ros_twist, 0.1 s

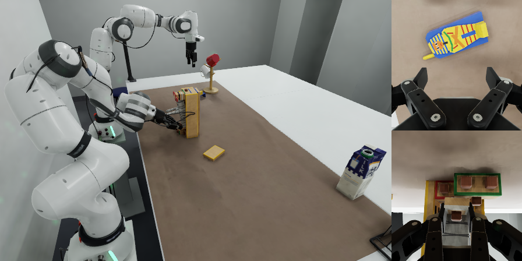R 385 70 55, 82 -5 -57, 5 100 -1, 31. L 619 572 239, -1 0 -100, 7 -100 0, 87. Camera 146 -903 647, 28 80 -53, 95 -33 0

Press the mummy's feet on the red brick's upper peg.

right_twist: {linear: {x: 0.000, y: -0.024, z: -0.002}, angular: {x: 0.00, y: 0.00, z: 0.00}}
right_gripper: {position: 0.000}
left_twist: {linear: {x: 0.000, y: 0.000, z: 0.000}, angular: {x: 0.00, y: 0.00, z: 0.00}}
left_gripper: {position: 0.087}
